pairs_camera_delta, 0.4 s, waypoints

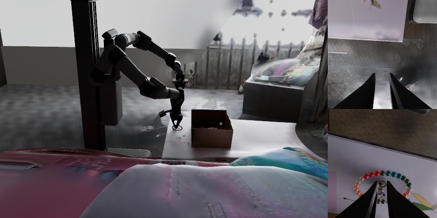R 76 110 2042, 0 94 34, -15 -34 93, 14. L 110 -110 2190, 0 94 34, -100 -3 8, 20. Camera 819, 0 -94 -34

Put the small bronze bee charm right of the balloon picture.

R: position x=+1 y=-6 z=+0 rotation rx=+0.0 ry=+0.1 rz=+0.1 grip=+7 | L: position x=+0 y=+0 z=+0 rotation rx=+0.0 ry=+0.1 rz=-0.1 grip=+1
